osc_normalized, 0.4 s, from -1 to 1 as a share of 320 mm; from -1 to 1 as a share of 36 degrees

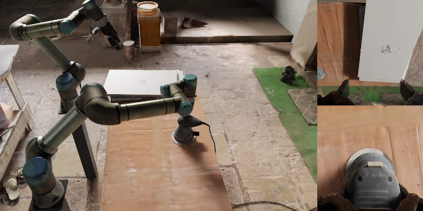R 750 -9 127, -1 0 -100, 18 98 0, 81. L 376 416 423, 47 2 -88, 1 100 3, 88. Camera 495 -1094 1212, 7 75 -65, 100 -9 0

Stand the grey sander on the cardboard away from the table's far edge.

[-0.001, 0.000, 0.066, 0.000, 0.000, 0.000, 0.05, 0.000, 0.000, 0.000, 0.000, 0.000, 0.000, -1.00]
